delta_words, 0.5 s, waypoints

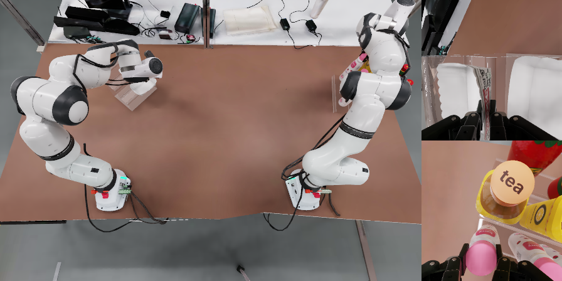R 890 978 882, 19 98 4, 17 0 -98, 39. L -422 1024 799, -53 72 46, 55 70 -45, 7. Camera 1213, 1 94 35, 100 -1 0

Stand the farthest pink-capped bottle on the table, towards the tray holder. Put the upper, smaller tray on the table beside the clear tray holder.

R right 3 up 11 away 4 tipright 1 close 39 L right 3 up 23 near 14 tipleft 1 open 1
